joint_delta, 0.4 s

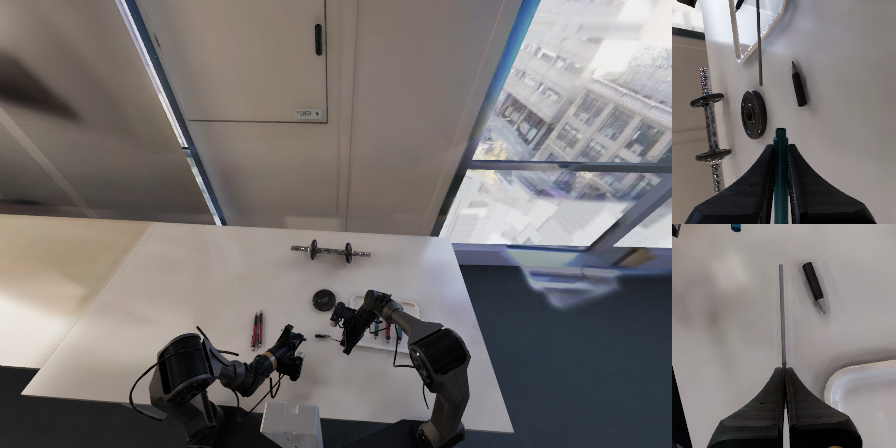R joints 29 105 -60 36 54 -66, 233 -57 66, -21 39 -90, 91 -26 -32, 1. L joints -55 95 -9 -21 -51 83, 233 94 69, 71 -45 -54, -52 18 -83, 9. Camera -100 -42 952, 71 4 -71, 6 -100 1

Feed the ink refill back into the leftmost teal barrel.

R515441587545492508499 L500500500500500500491
